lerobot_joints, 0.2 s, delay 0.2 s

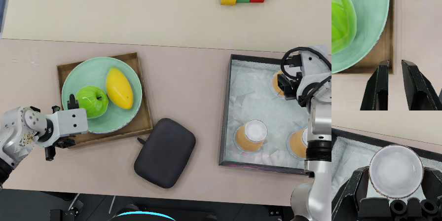R joints -74 -64 47 43 59 46 26, 422 -281 119, 67 14 -72, 20 -98 -1, 55. L joints -74 87 -72 -8 -37 33 -62, 262 195 68, 6 -34 -94, -97 -26 3, 15. Camera 76 -23 911, 30 2 -95, 6 -100 0
{"right_j1.pos": -73.9, "right_j2.pos": -64.3, "right_j3.pos": 47.1, "right_j4.pos": 43.4, "right_j5.pos": 58.8, "right_j6.pos": 46.0, "right_j7.pos": 25.8, "right_grip.pos": 68, "left_j1.pos": -73.5, "left_j2.pos": 86.9, "left_j3.pos": -71.7, "left_j4.pos": -7.6, "left_j5.pos": -37.1, "left_j6.pos": 32.9, "left_j7.pos": -61.8, "left_grip.pos": 18}

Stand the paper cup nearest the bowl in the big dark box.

{"right_j1.pos": -67.6, "right_j2.pos": -60.7, "right_j3.pos": 41.4, "right_j4.pos": 45.0, "right_j5.pos": 54.5, "right_j6.pos": 42.6, "right_j7.pos": 24.9, "right_grip.pos": 65, "left_j1.pos": -73.5, "left_j2.pos": 86.9, "left_j3.pos": -71.7, "left_j4.pos": -7.6, "left_j5.pos": -37.1, "left_j6.pos": 32.9, "left_j7.pos": -61.8, "left_grip.pos": 18}
